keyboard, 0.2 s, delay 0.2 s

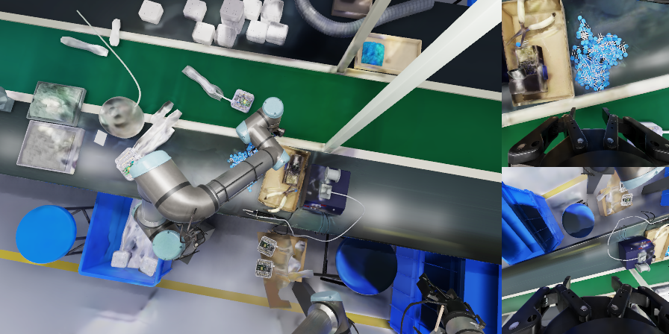R 575 910 -214, 24 87 42, -87 -1 49, 88. L 79 1244 377, 0 100 0, -91 0 41, 62. Camera 1338, 0 99 17, 100 0 0

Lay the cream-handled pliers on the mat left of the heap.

L> d10 f1 s57 e13
